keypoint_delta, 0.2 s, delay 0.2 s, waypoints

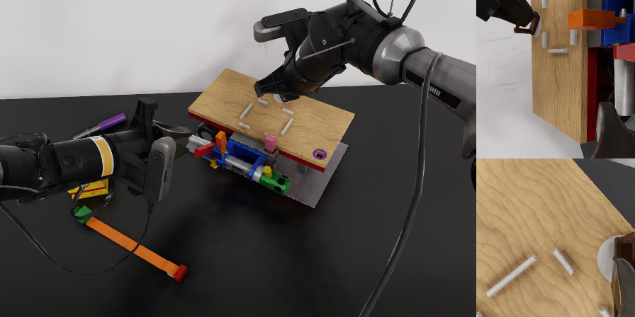R 69 457 508, -19 86 48, 93 1 37, 6. L -103 456 400, 65 47 60, -25 88 -41, 23. Camera 567, -2 78 62, 100 3 0

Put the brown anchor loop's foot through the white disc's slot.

R522494509479501479461500485 L502500500496505499499498503
